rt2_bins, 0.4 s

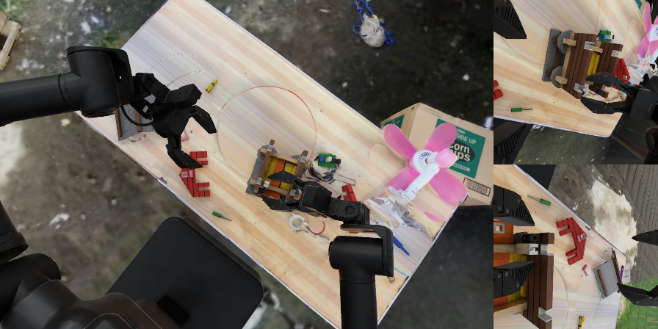R 446 -10 143, -26 74 -62, 94 35 1, 52. L 416 175 203, 2 -68 -73, -88 -36 30, 108. Camera 342 -12 985, 14 11 -98, 62 -78 0

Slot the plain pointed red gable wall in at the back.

0 131 120 144 128 128 128 129 128 128 128 128 128 128 1
